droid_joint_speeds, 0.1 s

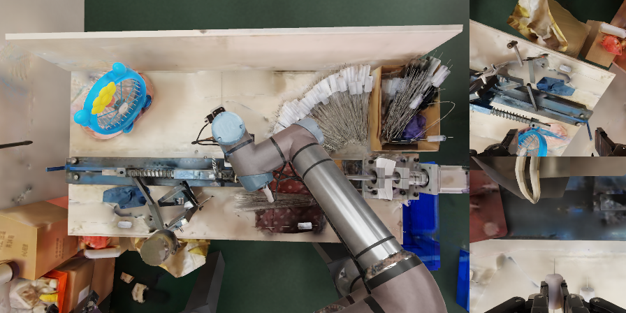R joints 99 -60 94 -122 -89 30, 598 -68 55, -3 1 -100, 35 94 -1, 15. L joints 72 -126 112 -102 -82 -16, 372 356 416, 45 -1 -89, 0 100 -1, 87. Camera 533 -90 965, 1 4 -100, -34 -94 -5

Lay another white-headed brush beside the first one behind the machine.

[-0.01, 0.12, 0.02, -0.14, 0.00, -0.01, 0.99, 0.00, 0.00, 0.00, 0.00, 0.00, 0.00, 0.00]
